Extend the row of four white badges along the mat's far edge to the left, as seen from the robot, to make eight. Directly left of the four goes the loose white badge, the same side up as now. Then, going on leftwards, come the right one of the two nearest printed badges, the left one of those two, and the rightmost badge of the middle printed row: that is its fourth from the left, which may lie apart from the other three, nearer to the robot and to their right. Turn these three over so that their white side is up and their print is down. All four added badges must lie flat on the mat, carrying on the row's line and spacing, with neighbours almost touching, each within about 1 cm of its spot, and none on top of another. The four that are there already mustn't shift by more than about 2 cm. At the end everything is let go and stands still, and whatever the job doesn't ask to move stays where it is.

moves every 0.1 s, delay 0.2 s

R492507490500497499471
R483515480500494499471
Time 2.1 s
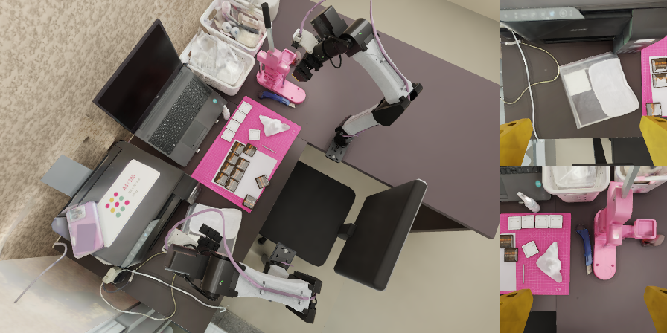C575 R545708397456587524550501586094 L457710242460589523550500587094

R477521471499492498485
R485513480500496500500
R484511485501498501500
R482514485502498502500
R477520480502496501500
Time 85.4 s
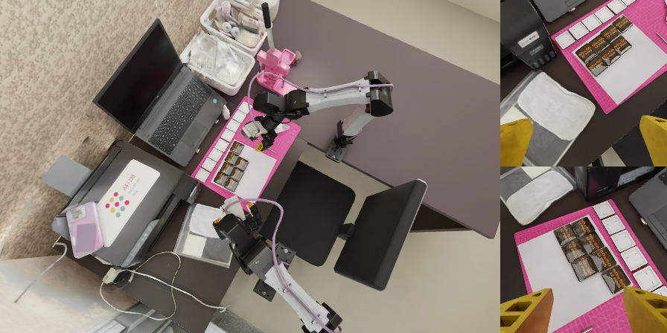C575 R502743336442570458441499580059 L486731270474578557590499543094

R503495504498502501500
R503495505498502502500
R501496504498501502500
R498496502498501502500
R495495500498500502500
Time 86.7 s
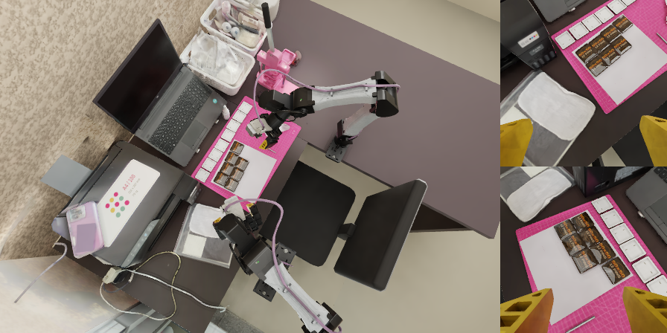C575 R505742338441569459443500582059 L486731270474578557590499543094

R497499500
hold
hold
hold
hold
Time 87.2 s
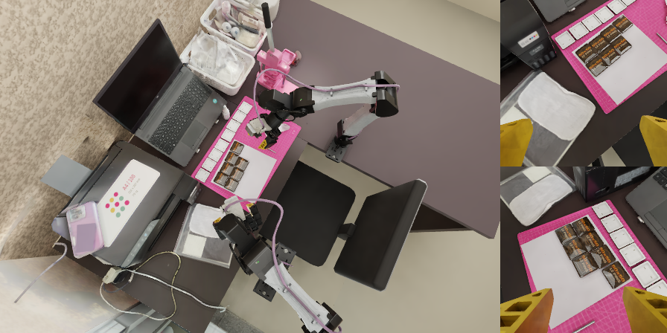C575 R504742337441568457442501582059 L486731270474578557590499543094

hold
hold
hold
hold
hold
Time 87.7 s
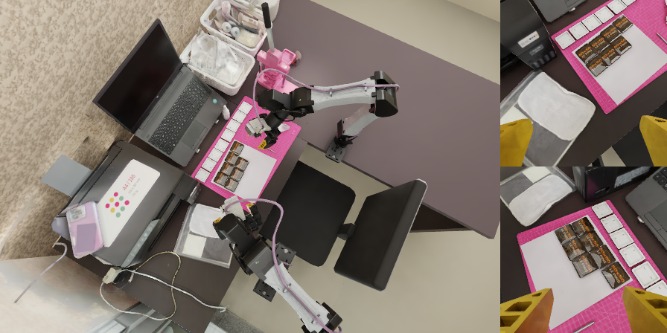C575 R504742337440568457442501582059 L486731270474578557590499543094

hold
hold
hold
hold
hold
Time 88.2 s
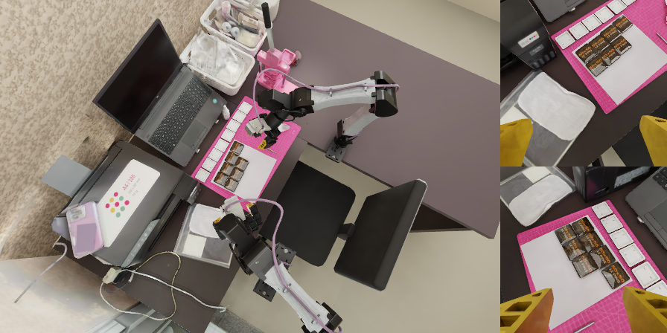C575 R504742337441568457442501582059 L486731270474578557590499543094

hold
hold
hold
hold
hold
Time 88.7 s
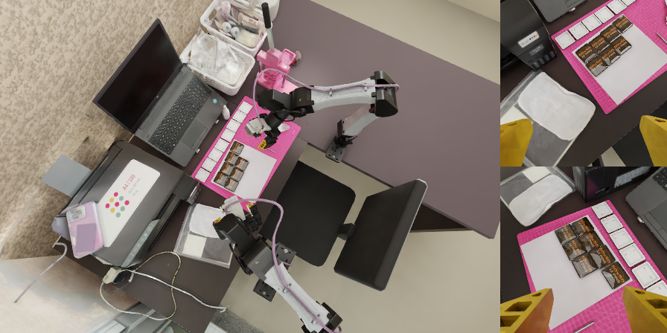C575 R504742337441568457442501582059 L486731270474578557590499543094

done
